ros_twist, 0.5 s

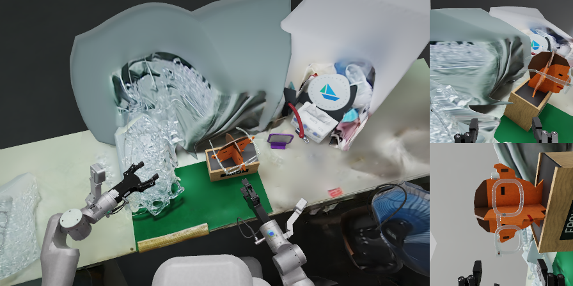R 372 -124 176, 91 41 -3, -3 0 -100, 70. L 436 191 212, 67 -72 -19, -68 -69 24, 70. Camera 73 -12 1133, 44 -2 -90, -6 -100 -1

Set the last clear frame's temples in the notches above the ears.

finished: true
